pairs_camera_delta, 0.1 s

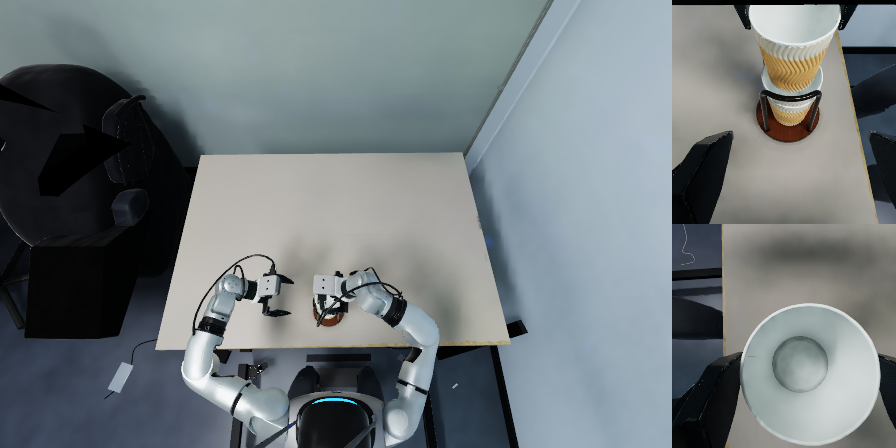R -26 205 870, -56 37 74, 4 -88 47, 71. L -132 206 872, 82 29 50, -2 88 -47, 81. Camera 1053, -1 -46 -89

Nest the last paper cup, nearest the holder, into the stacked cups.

R: position x=-1 y=+6 z=+12 rotation rx=+0.5 ry=-0.5 rz=-0.5 grip=-2 | L: position x=+0 y=+0 z=+0 grip=+1
